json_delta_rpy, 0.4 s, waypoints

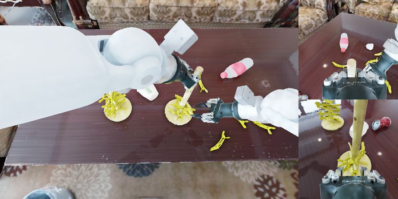R 549 -197 105, 30 56 -77, 88 -47 0, 44. L 588 -157 298, 36 -62 -70, -87 -50 -1, 21. Camera 302 0 707, 45 -1 -89, -1 -100 1

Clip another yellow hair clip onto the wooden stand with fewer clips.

{"right": {"position": {"x": -30.6, "y": -141.4, "z": -19.9}, "rotation": {"roll": 0.1, "pitch": -0.2, "yaw": -2.2}, "grip": 0.50}, "left": {"position": {"x": -1.4, "y": 0.7, "z": -2.0}, "rotation": {"roll": 0.3, "pitch": 0.3, "yaw": -0.1}, "grip": 0.09}}
